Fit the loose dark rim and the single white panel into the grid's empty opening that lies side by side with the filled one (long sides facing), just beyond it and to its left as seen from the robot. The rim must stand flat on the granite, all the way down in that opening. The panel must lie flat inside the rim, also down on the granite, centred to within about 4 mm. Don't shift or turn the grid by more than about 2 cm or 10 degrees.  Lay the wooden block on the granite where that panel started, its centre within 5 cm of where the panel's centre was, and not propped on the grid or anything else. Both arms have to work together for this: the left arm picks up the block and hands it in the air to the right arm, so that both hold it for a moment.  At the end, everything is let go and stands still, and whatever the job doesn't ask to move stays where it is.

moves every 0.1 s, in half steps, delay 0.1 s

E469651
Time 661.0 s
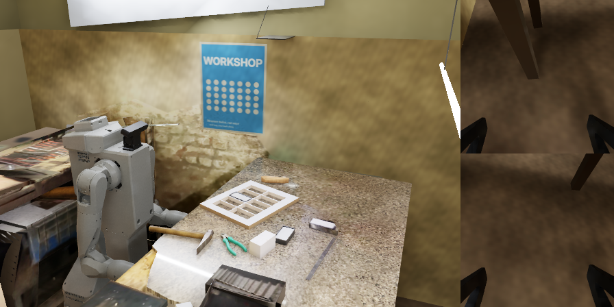C520 R468832619569562464464486408089e331800684 L520834756575562478462515409090e378801806 E499524

E469650
L502496499 E486604
E499529
hold
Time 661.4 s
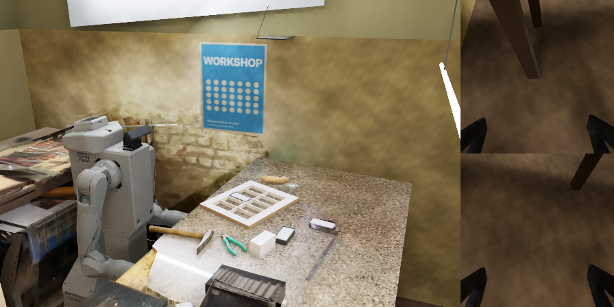C520 R468832619569562464464485408089e331800684 L520834756575562478462515409090e378801806 E494550

hold
R494498506498496501500 L496498502
R489492510496494505500 L491496505499500498500
R475482522489484510500 L480490509495500496500
R464476530484478513500 L469488514494500494500
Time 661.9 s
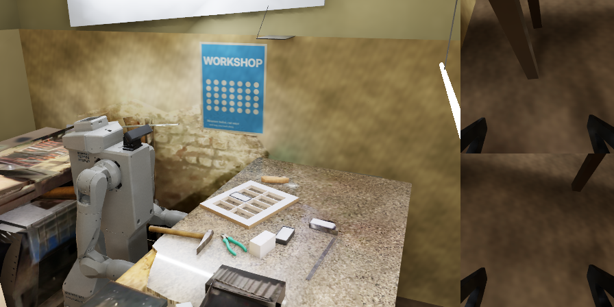C520 R466830622570563465470482406089e327800680 L519832756576561478462515409090e375800807 E494550

R453472531481474515500 L462488518493500495500
R449472532477472517500 L457488518493500495500
R450470533477470517500 L457486518493500495500
R452470532478472518500 L457484516493500495500
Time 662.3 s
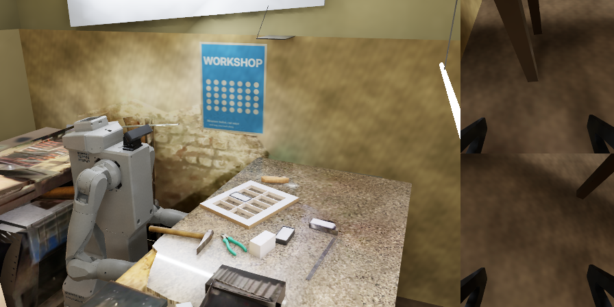C520 R459824629570565470488469406089e316797671 L513829760579557476462513408090e368800810 E494550

R452470530478472518500 L458484515492500493500
R456468532477470517500 L458484515492500493500
R455468531477470517500 L457486516491500496500
R453468531477470517500e462452423 L457486516491500496500
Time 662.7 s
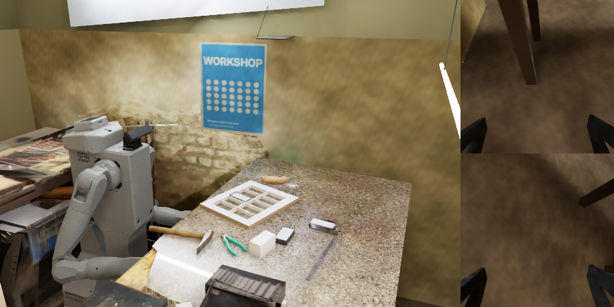C520 R450818637567569474512455411089e306789655 L505825763581551473463510408090e358798813 E494550

R455466531477470517500e468450426 L456482519492500493500
R456468532479472516500 L455480517492500493500
R455470535480472517500 L453476518492500493500
R456466528477472517500 L453470518492500493500
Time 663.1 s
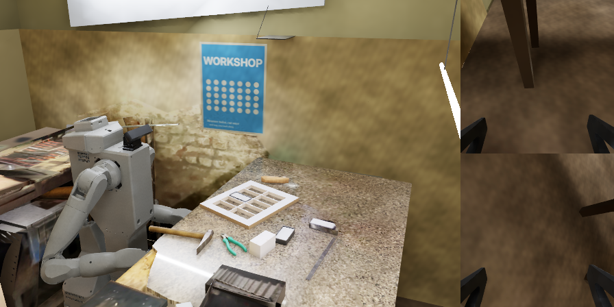C520 R441812645563574478536446424089e300780641 L497821766584546470463506407090e348796816 E494550

R459462538480472513500 L454462520492500493500
R454466549482468517500 L456456519492500493500
R455452531477472517500e489466463 L459446517493500495500
R460442530478472514500e498468462 L462438513493502495500
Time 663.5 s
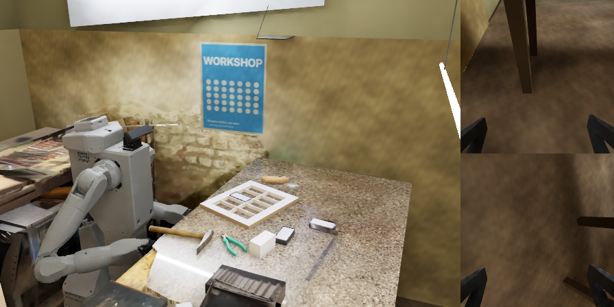C520 R432805652559578479557442443089e297773633 L489812770586540467463503407090e338792819 E494550

R462426543481472512500 L470426511493502495500
R459414542481472515500 L474422511495500496500
R476388519481478508500e534462444 L483412507
R488380511486484503500 L490406503
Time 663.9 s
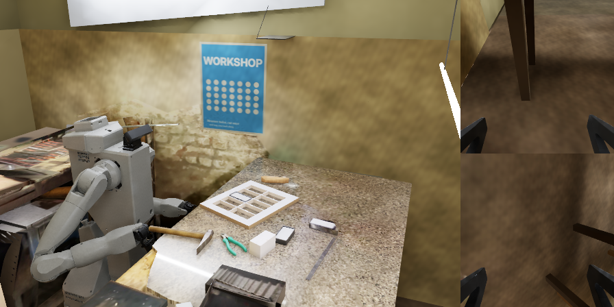C520 R423791660553583480574444462089e299766624 L483797772587535465463501407090e333790821 E494550

R494382510493490499500 L498400501
R500378504496496497500e560492473 L502396499
R507372496495500496500e571498476 L504392498
R510378502 L504390500
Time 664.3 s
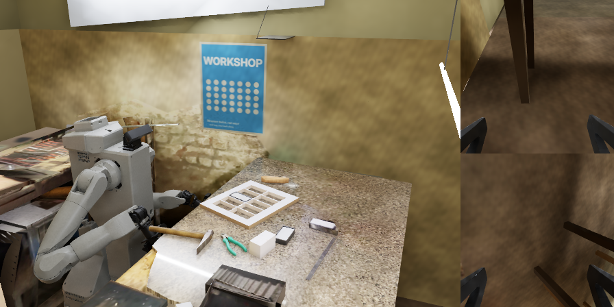C520 R420769661552583478577444469089e309760615 L481779772586537465462500407090e335790821 E494550

R506374503 L504394500
R508360494500494491500e544412454 L504392500
R507402492497498495500 L503428501e512444519
R502458499496506502500 L503462501e490430528
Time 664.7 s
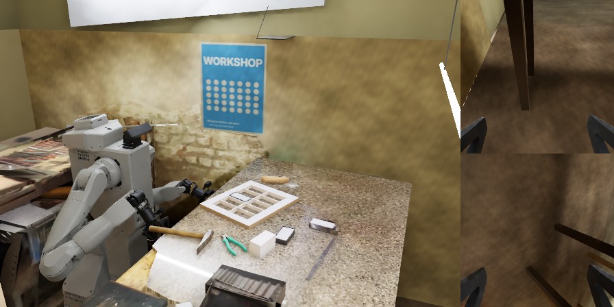C520 R422747661555581480576441471089e318753610 L482760772587535465463500407090e342790819 E494550

R497446506501500502500 L499452503
R497448506502502504500 L496458502
R503416494499500498500 L501422497
R500438500499504503500 L503444501
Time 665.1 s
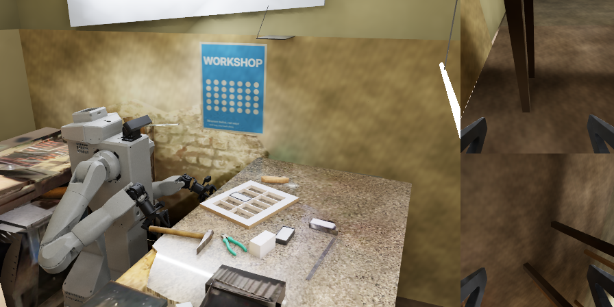C520 R421739662555581480576442471089e318743610 L482753772587536465462500407090e341779823 E494550

R501420497501498497500 L503426501e511436517
R500440500500500500500 L500444500e501432524
R499466503497506504500e494450510 L499466498
R499442503501500502500 L500448500
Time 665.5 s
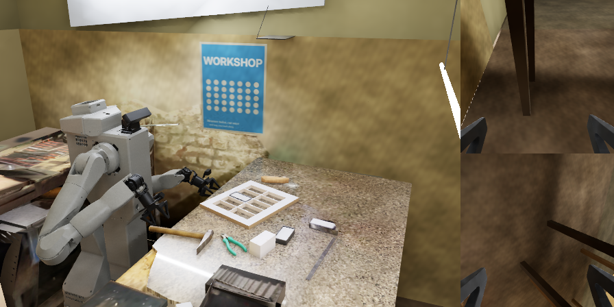C520 R422728661555581479575441471089e318733610 L483743772587534465463500407090e342769825 E494550

R497442504502502504500 L497458504
R503414494498500496500 L500424500
R501440502498504501500 L501444502e500432518
R499422498502498499500 L500428500e510434519
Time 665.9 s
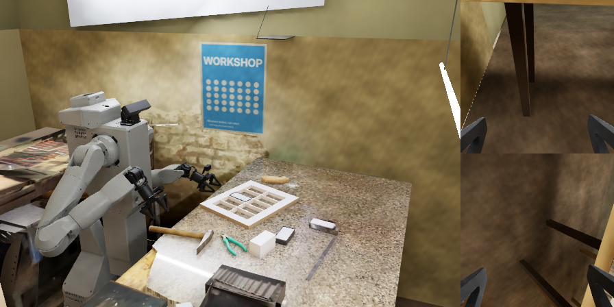C520 R422719662555581480576442471089e318723610 L482736772587535465463500407090e341758826 E494550

R500440500500500500500 L500446500
R501464502497506504500e494450510 L500466500
R499442503501500502500 L502448499
R497444504502502504500 L498458501
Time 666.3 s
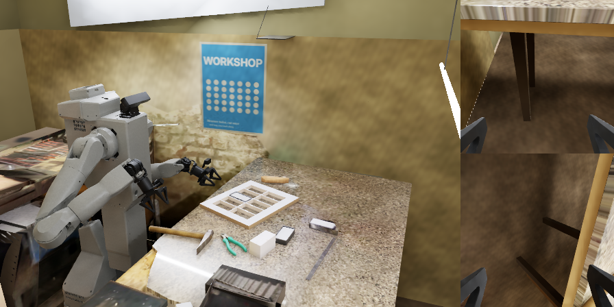C520 R421710662555581480576442471089e318713610 L482728772587535465463500407090e341748829 E494550

R503416494498500496500 L499424498e508430519
R501438502498504501500 L500442500e501426524
R500420500502498499500 L502426499
R499438503499504503500 L500448500
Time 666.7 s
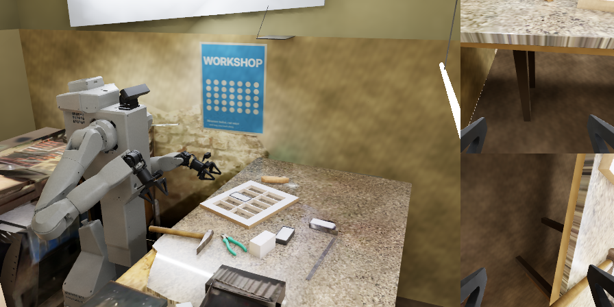C520 R422699662555581480576442471089e319703610 L482718772587535465463500407090e342737831 E494550

R501420497499500498500 L500428500
R500440500500500500500 L500446500
R499464503497506504500 L500468500e490424519
R500440500500500500500 L501448502e500426521
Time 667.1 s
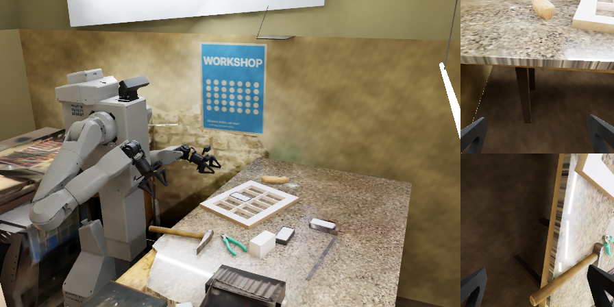C520 R422688661556581479575441471089e319693609 L483708772587534465463500407090e342727832 E494550

R497448508503502505500 L496458502
R503414494499500498500 L500424500
R501436502496504502500 L501444502
R501420497499500498500 L502428499e505428509
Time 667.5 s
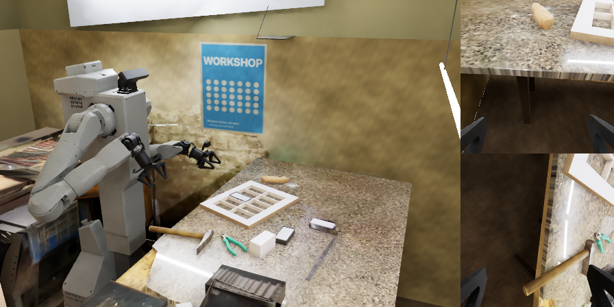C520 R421679662555581481576442471089e319684610 L482701772587535465463500407090e342716834 E494550

R500444500501502502500 L501448502e499424514
R499466503497506504500 L502466499
R499442503500502500500 L500450500
R497450508503502505500 L496458502
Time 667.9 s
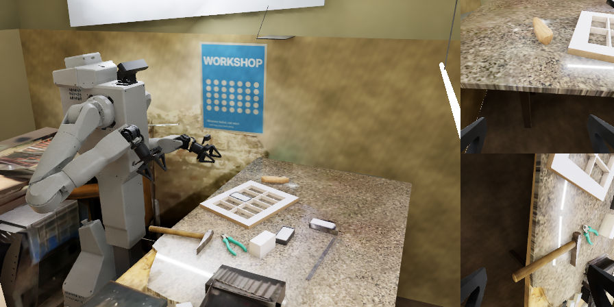C520 R421670662555581479576441471089e318673610 L483693772587535465463500407090e342705836 E494550

R503434496 L499442498
R500430500500500500500 L501438502
R500446500498504501500 L500454500e497424511
R502462499 L500466500e493422513
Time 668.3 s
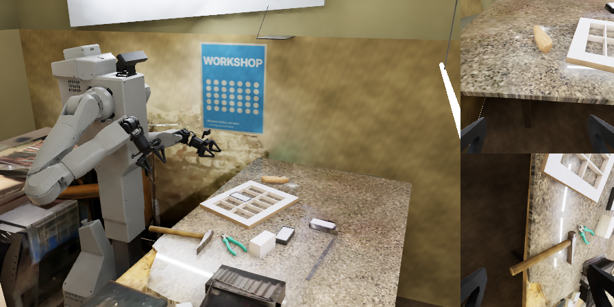C520 R421660662555581480576442471089e318664610 L483684772587535465463500407090e341695836 E494550

R498472505 L498474501
R498478505 L499480503
R500484500 L500486500e500490500
R500496500 L500494500e503504501
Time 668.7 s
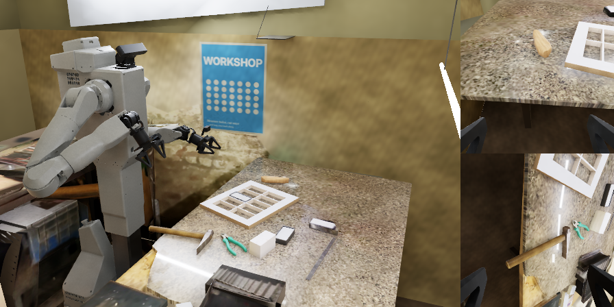C520 R421655662554581478576442471089e317658612 L482680772587535465463500407090e340686838 E494550

Le503508501
Le503510501
Le503510501
Le503510501
Le503510501
B505500501
B510499501
B515498500
B518498500
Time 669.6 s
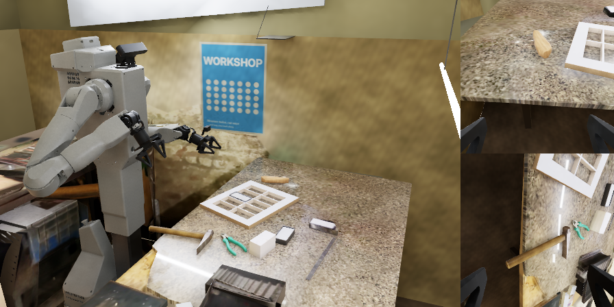C520 R423655661554581478576442470089e319658611 L483680772587535465463500407090e342686837 E494550

B519497500
B519497500
B520497500
B520497500
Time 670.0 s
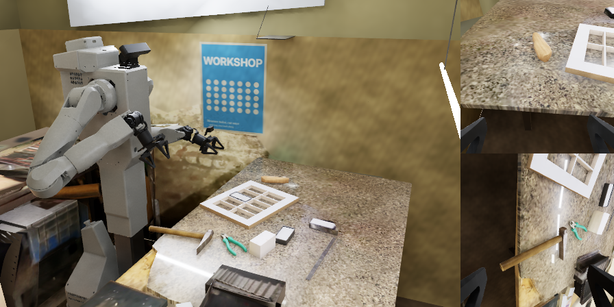C520 R426655660554581478576442470089e322658609 L487680770587535465463500407090e345686836 E494550

B520497500
B520497500
B519497500
B519497500
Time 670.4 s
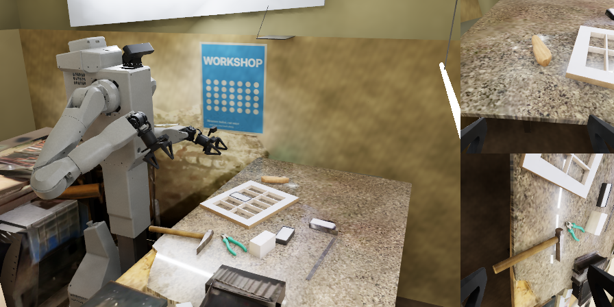C520 R431655657554581478576442470089e327658607 L492680767587535465463500407090e350686833 E494550

B519497500
B519497500
B520497500
B520497500
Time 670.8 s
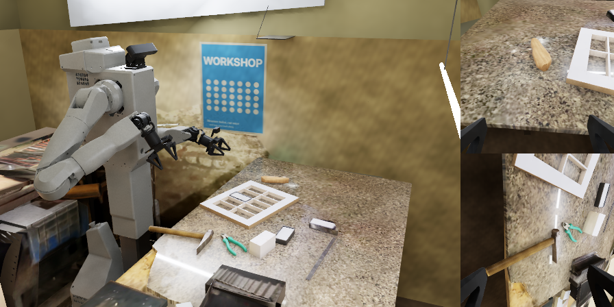C520 R435655655554581478576442470089e331658605 L496680765587535465463500407090e354686831 E494550

B520497500
B520496500
B520496500
B519496500
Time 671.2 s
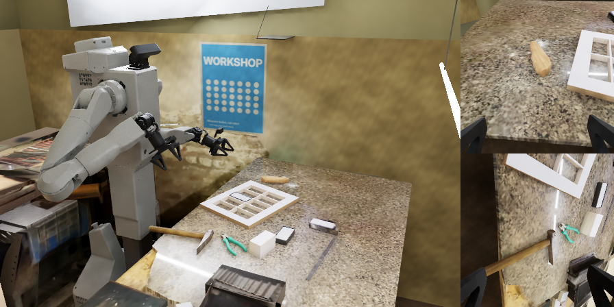C520 R440655652554581478576442470089e336658602 L501680762587535465463500407090e359686828 E494550

B519497500
B519497500
B520497500
B520497500
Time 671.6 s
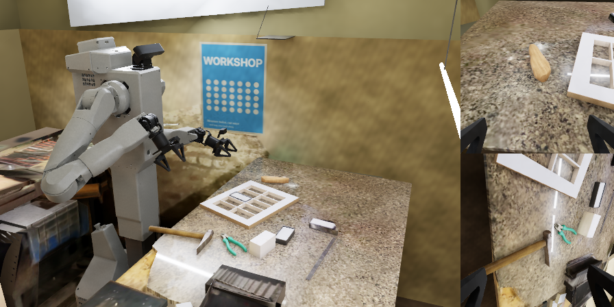C520 R444655650554581478576442470089e340658600 L505680760587535465463500407090e363686826 E494550

B520497500
B520497500
B519497500
B519497500
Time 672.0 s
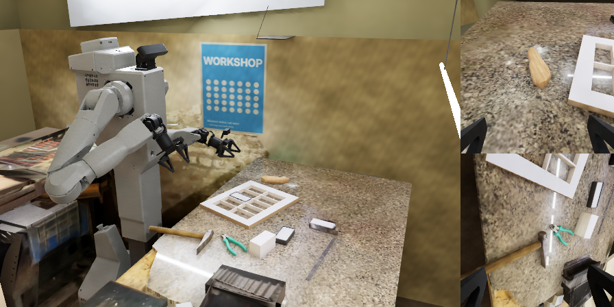C520 R449655647554581478576442470089e345658597 L510680757587535465463500407090e368686823 E494550

B519497500
B519497500
B520497500
B520497500
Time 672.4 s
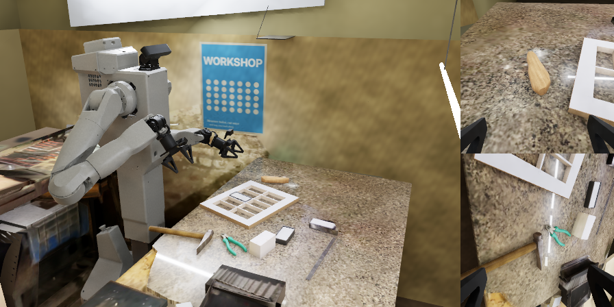C520 R453655645554581478576442470089e349658595 L514680755587535465463500407090e372686821 E494550

B520496500
B520496500
B520496500
B520497500
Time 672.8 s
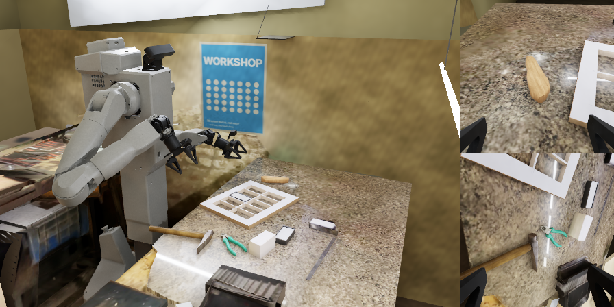C520 R458655643554581478576442470089e354658593 L519680753587535465463500407090e377686819 E494550

B519497500
B519497500
B519497500
B519497500
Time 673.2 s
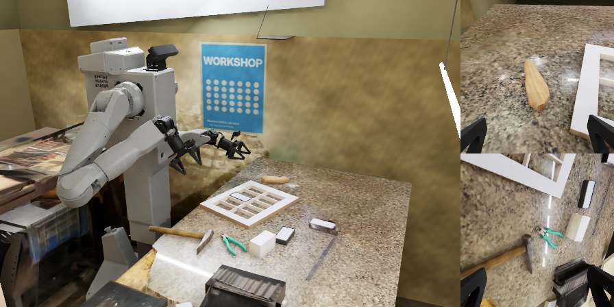C520 R462655640554581478576442470089e358658590 L523680750587535465463500407090e381686816 E494550

B520497500
B520497500
B520497500
B520497500
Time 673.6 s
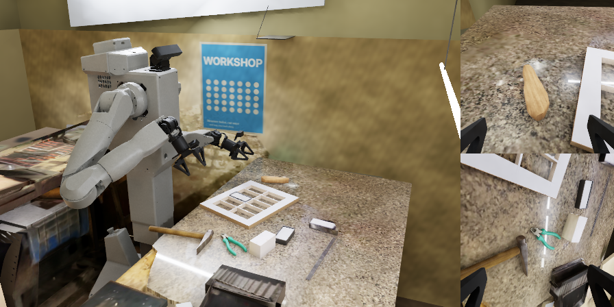C520 R467655638554581478576442470089e362658588 L528680748587535465463500407090e386686814 E494550

B519497500
B519497500
B519497500
B520497500
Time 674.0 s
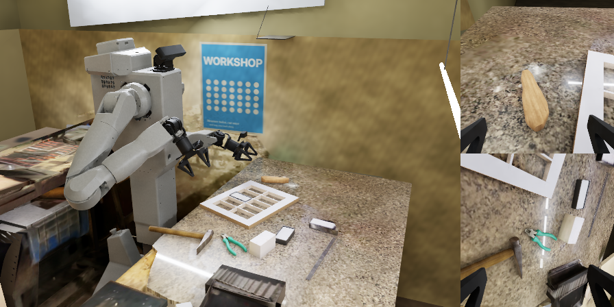C520 R471655636554581478576442470089e367658586 L532680746587535465463500407090e390686812 E494550

B520496500
B520496500
B520496500
B519497500
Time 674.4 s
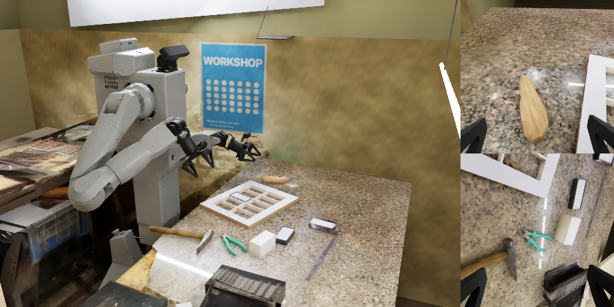C520 R476655633554581478576442470089e372658583 L537680743587535465463500407090e395686809 E494550

B519497500
B519497500
B520497500
B520497500
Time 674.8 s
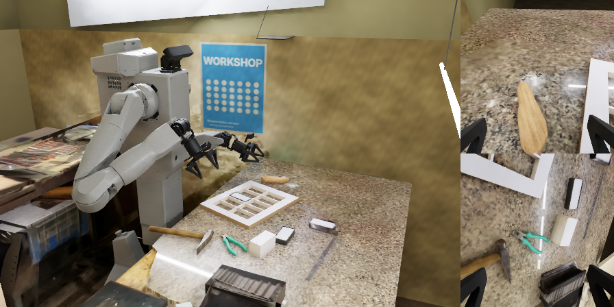C520 R480655631554581478576442470089e376658581 L541680741587535465463500407090e399686807 E494550

B520497500
B520497500
B519497500
B519497500
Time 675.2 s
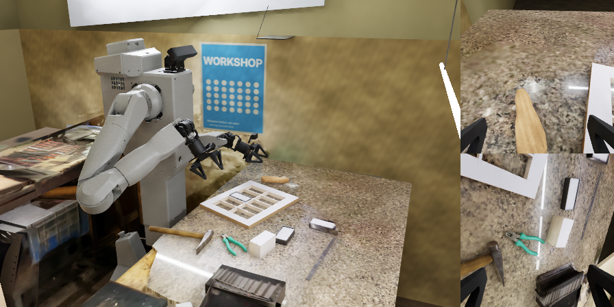C520 R485655628554581478576442470089e380658578 L546680739587535465463500407090e403686805 E494550

B514497500
B510498500
B505498500
hold
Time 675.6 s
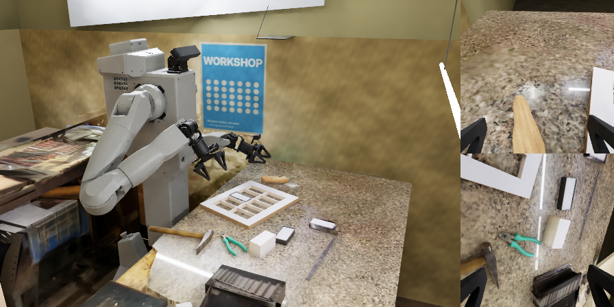C520 R488655627554581478576442470089e384658577 L549680737587535465463500407090e407686803 E494550

hold
hold
R512504496502500504500 L500500500499498503500
R525510491504500507500 L498502501
R558520476507504512500 L496506502501496506500
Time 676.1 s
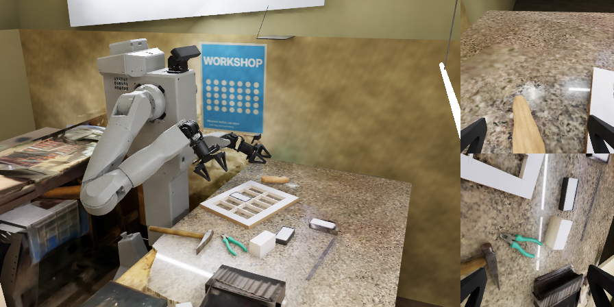C520 R489657626552583479577444470089e385658576 L549680737587535465463500407090e407686802 E494550

R582528468507506517500 L493512504502492512500
R606538460509506522500e603474477 L493512504503490514500
R623542455512506527500e621470477 L495508503500492513500e503506485
R642550447514508531493e637470484 L495510503500492513500e506504490
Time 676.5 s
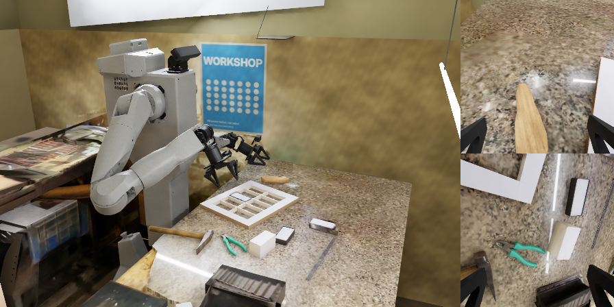C520 R500663622543589482582454466089e396656574 L548683738585543471468500405090e406687799 E494550

R661558440516508535493e654466491 L493512504503492514500
R676564434517508541494e669464499 L492510502503492514500
R689568429518510543500e683462507 L492508502502490512500
R701572427520510546500e695458519 L492512502502490512500e508506485
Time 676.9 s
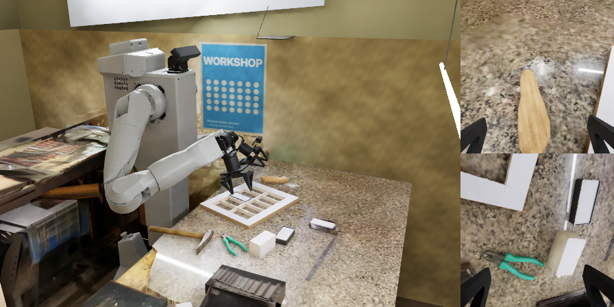C520 R514671617530595487586467461081e410654573 L546686739582552478474500404090e407688796 E494550

R711576424523510547500e709456532 L492512502500490513500e511504492
R710582427522510545500e709456543 L495510503503494514500
R705584430521510543500e707454553 L496508505505492513500
R666584446516508535500e668460549 L496506500501492511500
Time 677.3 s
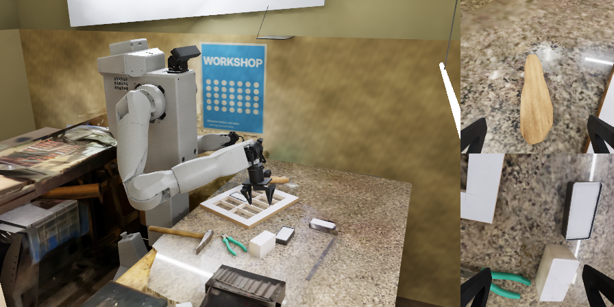C520 R533681610513599494589485456081e428652575 L545689741578560485480501402090e409690794 E494550

R626580460511506526500e628468541 L495506498500494509500
R583560474507504514500e584472526 L496504500501498506500e523492540
R545534487504502507500e544478511 L500498504e522490538
R514502497 L501498502
